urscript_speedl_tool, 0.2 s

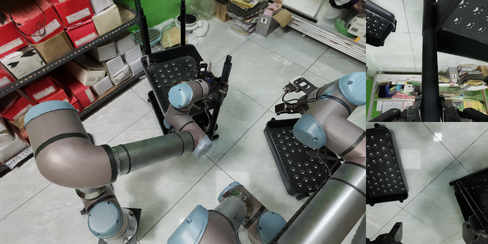R 399 610 450, 1 89 45, -100 0 4, 88. L 176 645 647, 62 42 66, -73 0 68, 28. Camera 1209, 0 83 55, 100 0 0

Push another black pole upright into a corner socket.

speedl(in_tool([0.000, 0.000, 0.000, 0.00, 0.00, 0.00]), a=5) # right
rq_move(0) # right
speedl(in_tool([0.006, 0.000, -0.003, 0.03, 0.03, -0.02]), a=5) # left
rq_move(111) # left
